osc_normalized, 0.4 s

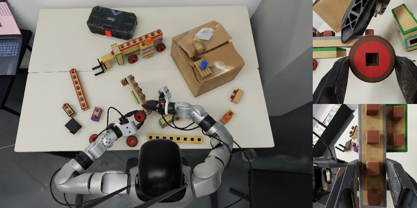R 324 53 116, 26 93 -26, 63 -36 -69, 31. L 268 84 110, 59 -74 -32, -77 -42 -47, 51. Camera 14 3 1034, 32 0 -95, -2 -100 -1

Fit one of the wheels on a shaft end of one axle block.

[-0.001, 0.000, -0.002, 0.000, 0.000, 0.000, 1.00, 0.002, -0.004, 0.002, -0.004, -0.002, -0.003, 0.73]
